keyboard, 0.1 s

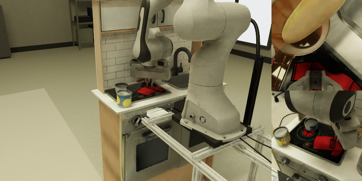R 72 449 1162, 1 100 4, 96 0 -29, 0. Camera 463, 0 38 92, 100 0 0

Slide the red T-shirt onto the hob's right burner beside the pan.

> r2
